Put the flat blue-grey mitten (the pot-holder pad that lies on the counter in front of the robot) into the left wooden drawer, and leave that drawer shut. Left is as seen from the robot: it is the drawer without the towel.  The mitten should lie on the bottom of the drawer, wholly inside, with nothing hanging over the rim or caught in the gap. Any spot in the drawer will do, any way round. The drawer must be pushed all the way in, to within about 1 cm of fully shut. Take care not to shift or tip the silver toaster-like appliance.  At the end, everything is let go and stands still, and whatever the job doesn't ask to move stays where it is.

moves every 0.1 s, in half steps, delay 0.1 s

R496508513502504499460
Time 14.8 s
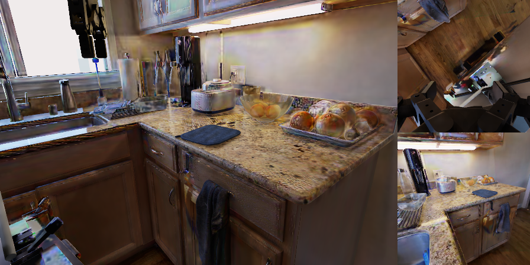C519 R450507373499600499515500401085

R491516524507508498460
R478538560514518494460
R466560590521526492490
R452582623531534488471
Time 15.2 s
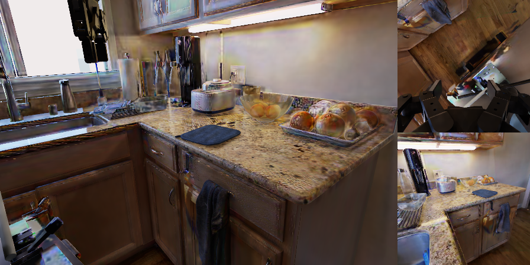C519 R449509378501600503510503401054

R442596648537542486487
R434606664540546483500
R429612671542548483500
R426614674544550484500
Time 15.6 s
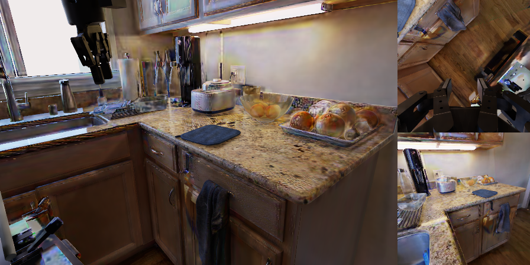C519 R444519393509598515496516401041

R426616676544550484500
R426618676544550484500
R426618676544550484500
R426620674545552482500
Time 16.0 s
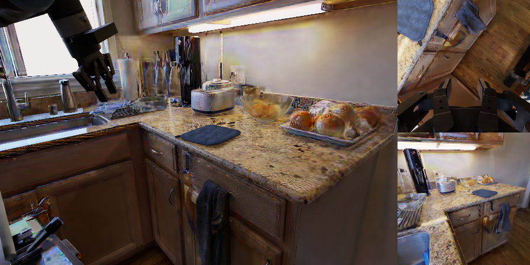C519 R436532415521593530478535409041

R424620674545552482500
R425620672545552482500
R425620672545552482500
R425620672545550482500
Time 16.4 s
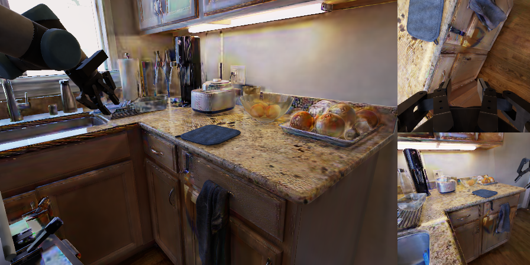C519 R428545437536584541463553424041

R426620670545550482500
R430620669545550482500
R434620668545548482500
R450622658542540479500
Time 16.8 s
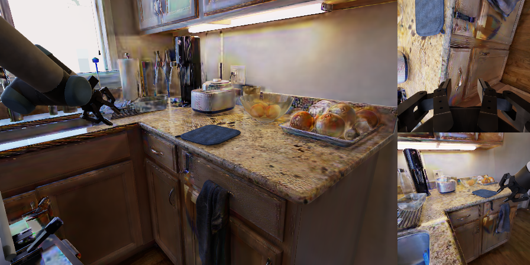C519 R420560461554571546453570447041

R465626648540532478500
R488632634534522475500
R508636621531514473500
R521640612527508470500
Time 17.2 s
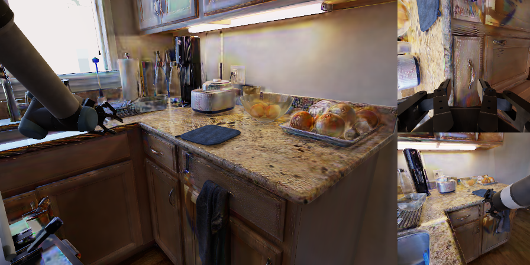C519 R416573477565559549454581464041

R531642607523504469500
R536642604523502469500
R539642603522500469500
R536636598522500469500
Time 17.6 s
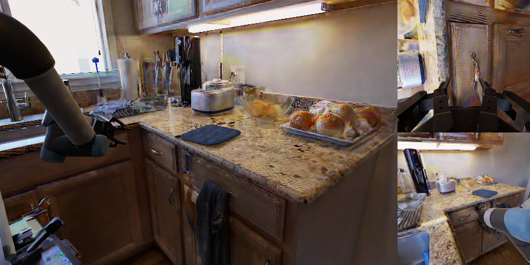C519 R420589491572545553464589474041

R536632592519500470500
R531608573516500475500
R526588555512500481500
R519560535508502488500
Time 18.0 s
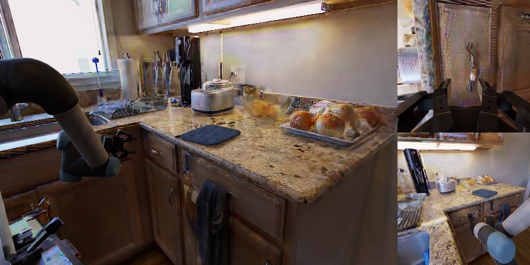C519 R424604503577531556475595482041

R511538518504502493500
R508524509
R506514502
R504510499
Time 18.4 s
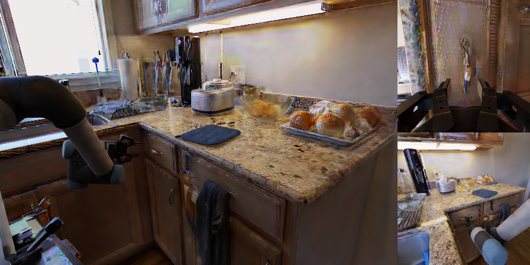C519 R425609506578526557479597485041

R502508499
R503506497
R502504499
hold
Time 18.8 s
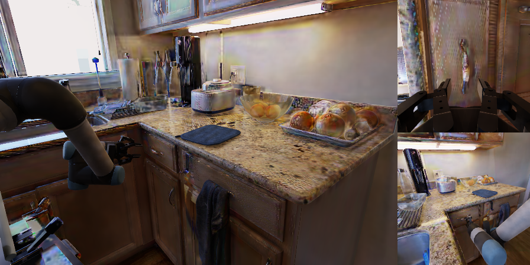C519 R426610506578526557479597485041

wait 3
R507502504501500498500
R515506506503500497500
R533514516507500492500
R552522523510502488500
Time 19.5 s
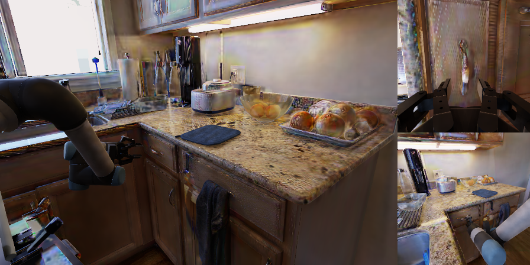C519 R427610507579525557480597485041

R560524530510502488500
R565524535508502488500
R560520536507502492500
R552516536504500495500
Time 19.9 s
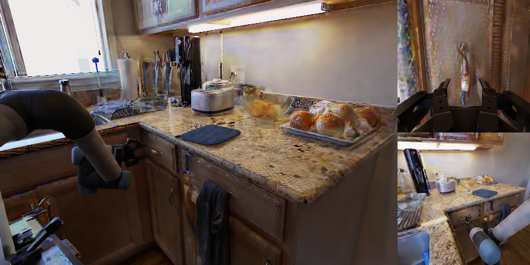C519 R433613510580520557484598489041

R540512528
R531508523
R518504516500500500460
R512502510500500500460
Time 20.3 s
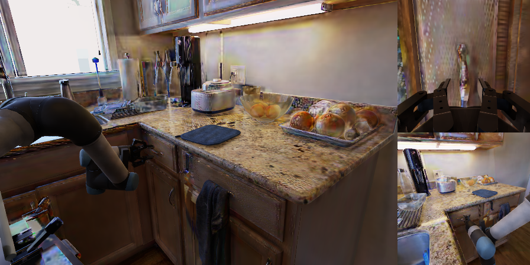C519 R439615513581518557486598490041

R505502506500500500460
R501502504
R499500502500500500475
R498498501500500500484
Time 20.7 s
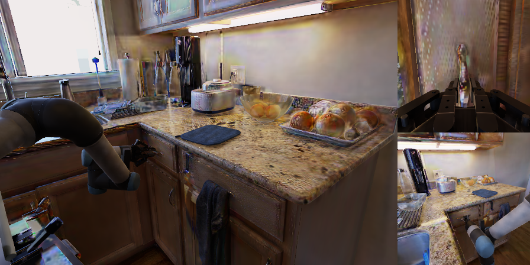C519 R440615514581518556486598490016

R498498501500500500484
R498498501500500500484
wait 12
R494498498
R491498495
R476498483
R462498472
R437498452
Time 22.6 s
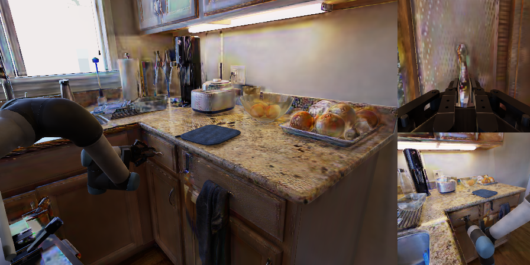C519 R439615513581518556486598490016

R418498437
R393498417
R375498401
R363498391
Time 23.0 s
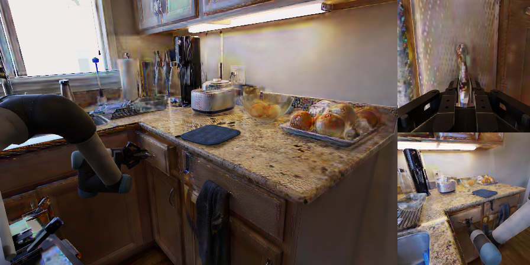C519 R431615506581517556486598490016

R358498386
R354498385
R354498385
R364496394
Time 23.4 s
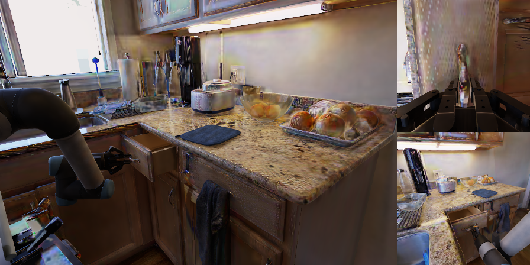C519 R415615493581517556486598490016

R375496401
R400496423
R422496440
R449496462
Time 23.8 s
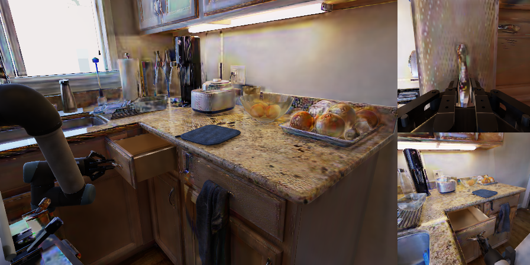C519 R399615481581518556486598490016

R467496478
R481496488
R487496494
R490496497
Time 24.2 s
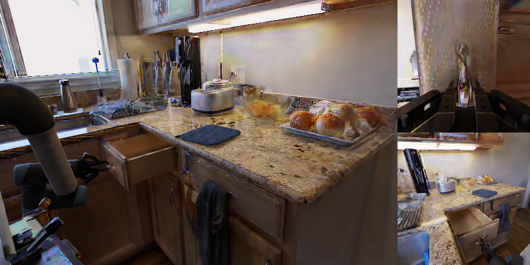C519 R396615478581518556486598490016

R492496498
R492496498
R494496498
R494496498500498500525
R494496498500498500525
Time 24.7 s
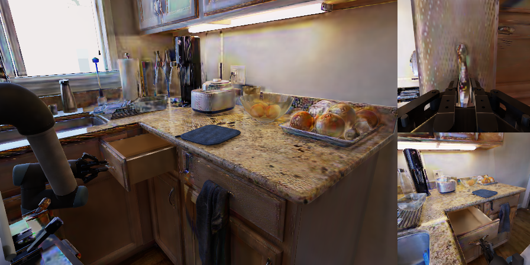C519 R396615478581518556486598490016

R494496500502498501525
R494496500502498501525
R494496500502498501516
R494496500
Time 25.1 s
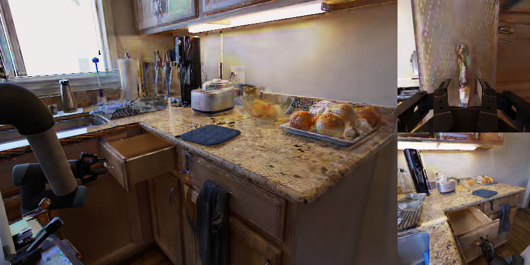C519 R395615478581517556486598490041

R496498501
hold
hold
hold
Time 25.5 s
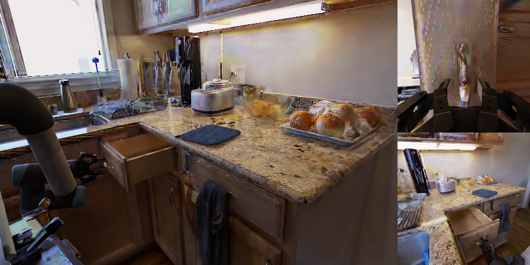C519 R395615478580517557486599490041

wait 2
R493496494501502498500
R486494490501504496500
R471476479505506491500
R458460471508508486500
R462426472511510482500
R470398475512512481500
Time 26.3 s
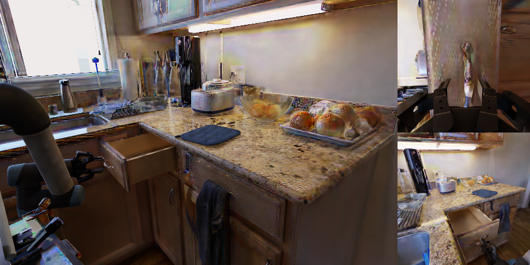C519 R392611476582514556489599492041

R499370489508510486500
R526348505507510492500
R561344518500506500500
R590346526496502507500
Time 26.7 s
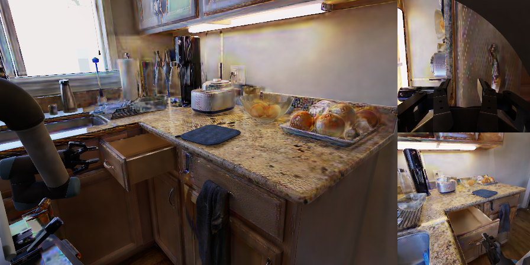C519 R391595475585506553495600497041

R627368516490494514500
R651386504486488521500
R673414484483480524500
R687434465480474527500
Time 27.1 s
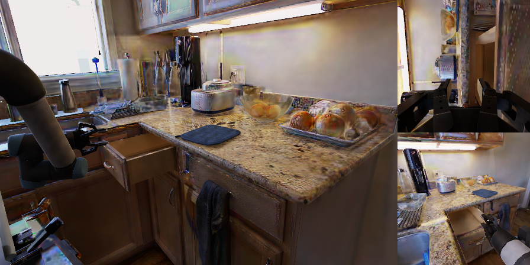C519 R406578477583513555489599492041

R696450451480470527500
R700458442479468529500
R695468432480472525500
R688474426483474522500
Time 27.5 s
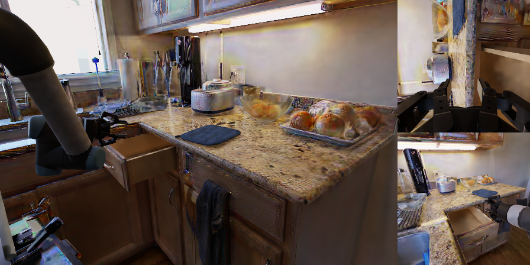C519 R427573473574526562481597483041

R680484417487480517500
R674492411490484514500
R668496409491488510500
R662500408491488508500
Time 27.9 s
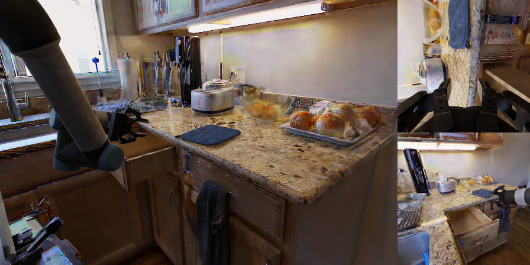C519 R449570464566535567475594475041

R655500410494490507500
R650502413494490505500
R623502428494492505500
R598502441497494503500
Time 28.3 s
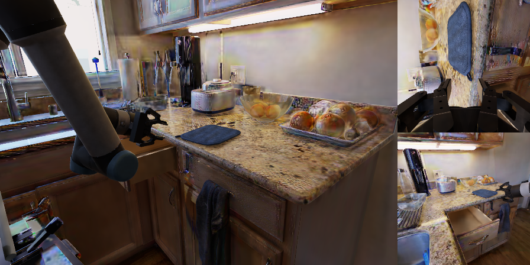C519 R470570452561539569474592470041

R564502460
R538502476
R521502485
R513502491
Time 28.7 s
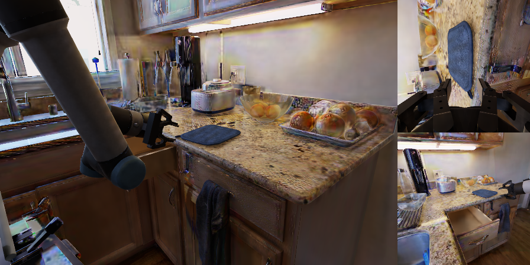C519 R477570448559540570474592469041

R508502494
R505502497
hold
hold
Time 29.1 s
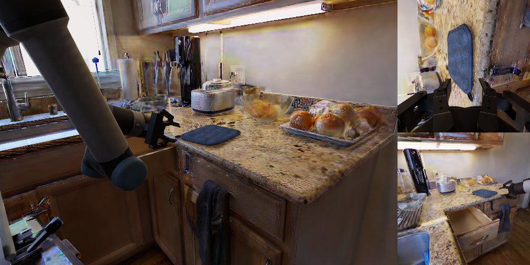C519 R478570447559540570474591469041

hold
hold
R512502516492502506460
R526504533486502511460
R551506563475502522460
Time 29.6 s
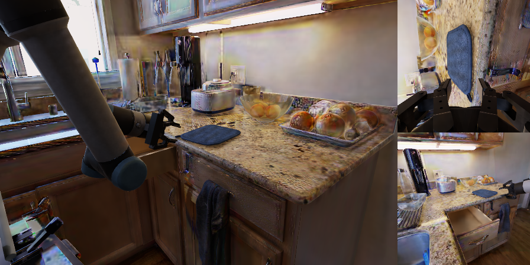C519 R479571448559543569472590468041

R572508590464502531490
R587508609456502537475
R596508620452502542490
R596512615455502539500
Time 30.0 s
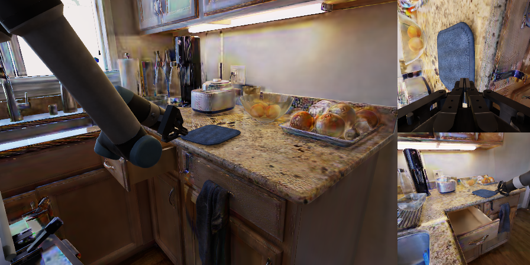C519 R486572457554557562462582457001

R592518608461502534500
R575530586472502525500
R561544568483502516499
R541548545491500508499
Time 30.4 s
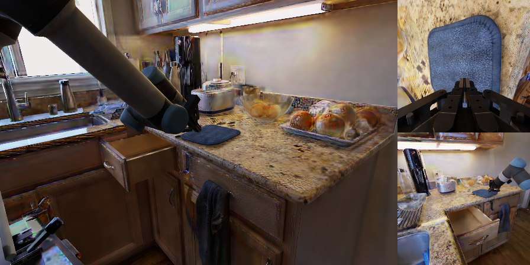C519 R498574469545574550451567445001

R525548530
R504536509
R487526494
R469516478
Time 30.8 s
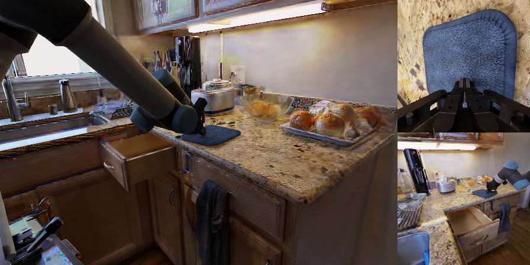C519 R501579473543576548449565443001

R453514468
R443510459
R438508455
R438508455
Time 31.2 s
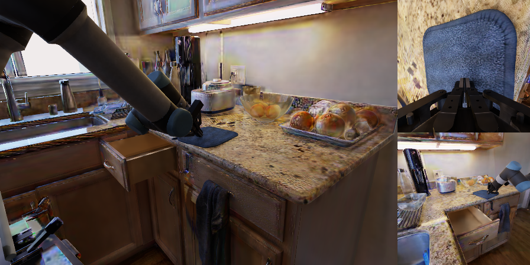C519 R496580469543576549449565443001

R440506455
R450494463
R459480469500500500499
R455474454512500489499
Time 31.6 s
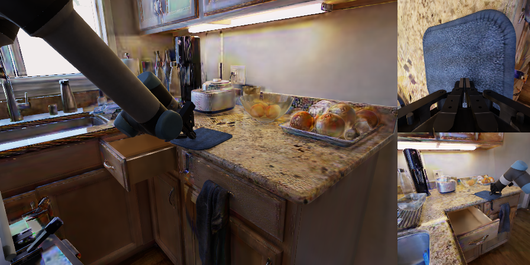C519 R491580465543576548449565443001

R450472435523500480499
R445482426537500467540
R442492419548500458540
R447504426554500451540
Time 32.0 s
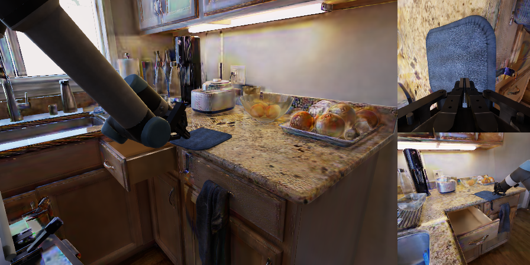C519 R485577458548569554454573449001

R450516435559500448540
R461528453559500446529
R472534467559500446513
R487534486551500454500
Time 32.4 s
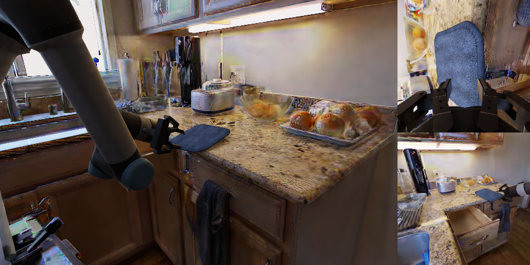C519 R480578451561542567472591469041

R502532501542500462500
R516526517531500472500
R527520529523500480500
R528516531517500486500
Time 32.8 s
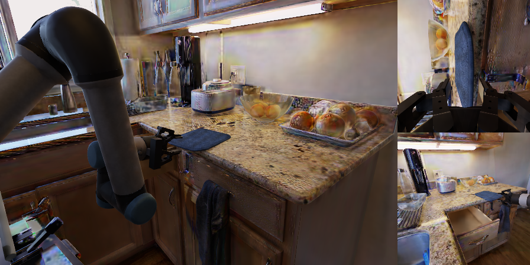C519 R480582451566518573488598486044

R528512531511500491500
R520508523506500495460
R512506516503500497460
R508504509502500499460
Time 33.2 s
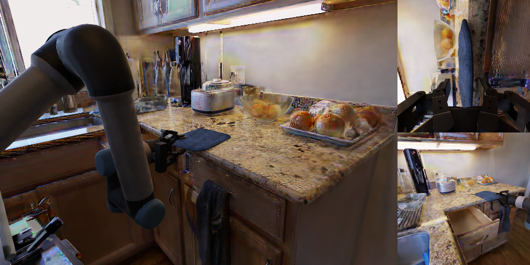C519 R483583454566511574493599492044

R503504505
R501504502500500500472
R499504502500500500487
R499506502500500500492
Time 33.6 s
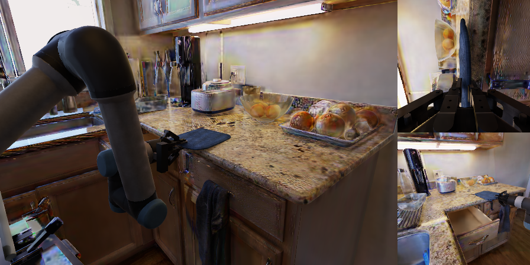C519 R484583455567510574493599492008

R499506502500500500492
R499506502500500500492
R499504502
hold
hold
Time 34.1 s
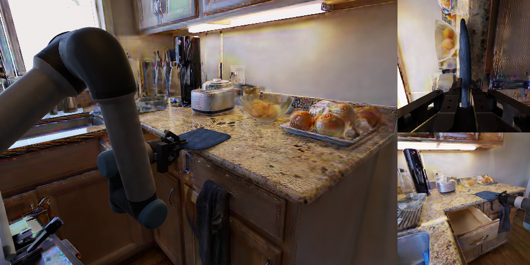C519 R484583455567510574493600493008

hold
R498498499
R496492499497500503492
R493476496496500505492
R489462495494500507492
R478440491491502508492
R466422488488504511492
R456416487486506513492
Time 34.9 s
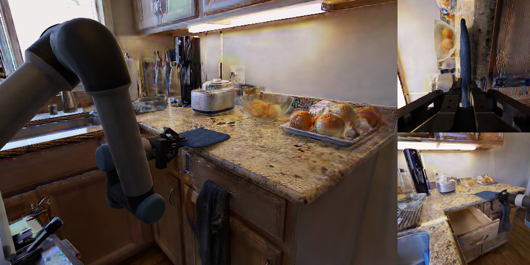C519 R483580455567514573491599490008

R448414485486508513492
R452426486488506511493
R458438486491506508493
R472456490494504505493
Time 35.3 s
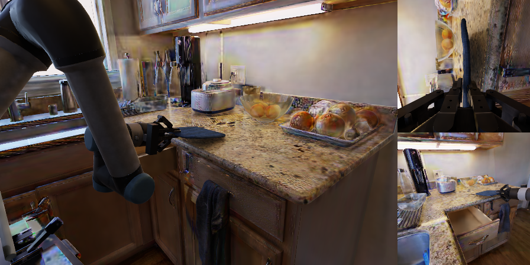C519 R478571453568522570485598484007

R481470492
R489480495
R495486496
R497488497
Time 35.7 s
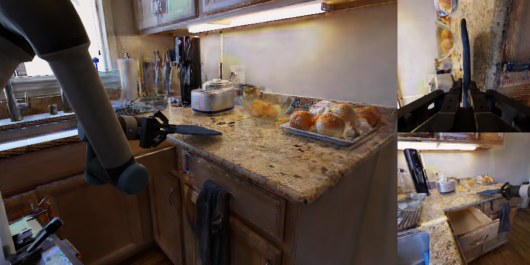C519 R475568452568525569483597482007

R499490498
R498492499
R500496500
hold
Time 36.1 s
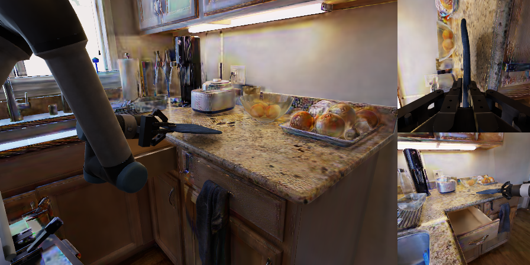C519 R475566452568524569483597483007

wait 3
R488498505499500502493
R474496509497502503493
R436484521494504507493
R401474532491506510493
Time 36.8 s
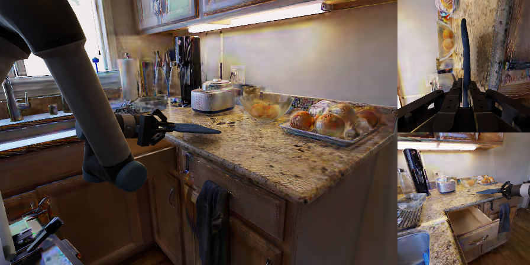C519 R473566453568525569482597482007

R365464542487508515493
R342456550485508516493
R326450555484510518493
R317446557482510518493
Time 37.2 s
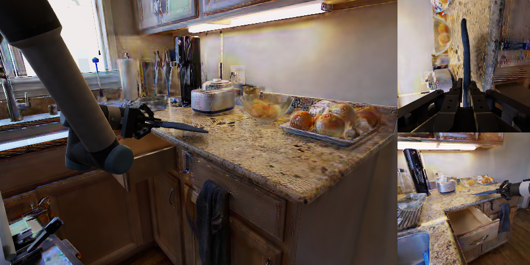C519 R459563457569532566477595479007

R312444560482510518493
R307444561482510518493
R312454566482510520493
R319464570479510521493
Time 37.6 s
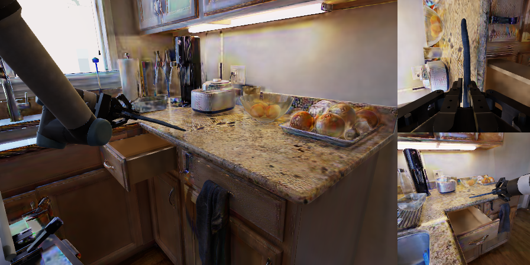C519 R434556466568544559467590472007

R334486583478506525493
R348506593475504528493
R373528599475502530493
R396544601475502530493
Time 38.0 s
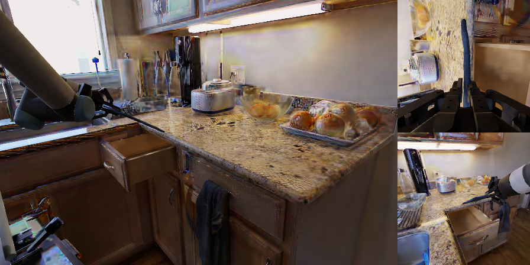C519 R417555475565554554458584466007

R443568596478502525493
R482586591482500520493
R520602583487500515493
R546610578490500512493
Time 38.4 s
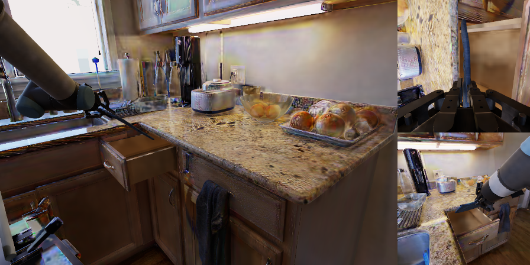C519 R408562486558566548449575459007

R564612575493500508493
R573608571494500505493
R578600569
R579594567501500498493
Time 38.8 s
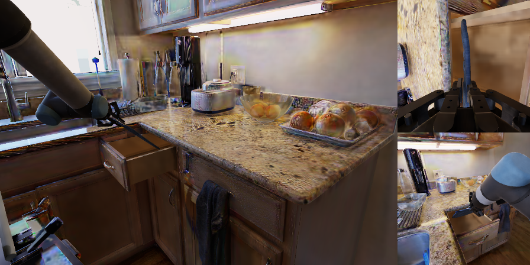C519 R414575495556569546446572456007

R579586567
R575582564504500495493
R569574557504500495493
R562566551
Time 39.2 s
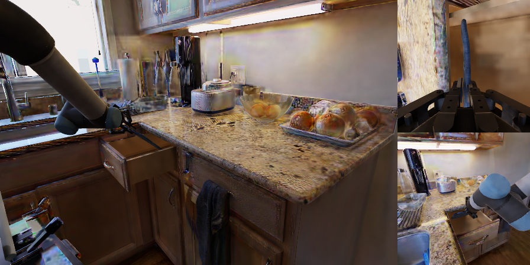C519 R423585503556569546447573457007

R552556542
R544548534
R533536524
R524528517
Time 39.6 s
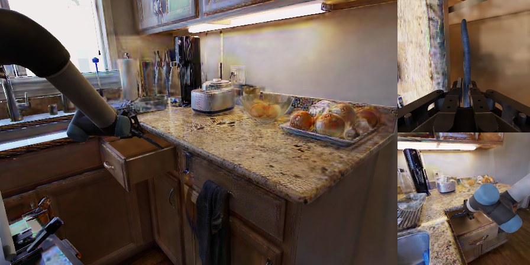C519 R429592508557567547448574457007

R514526508
R506528502499500502493
R495542494496500505493
R489556488493500510493
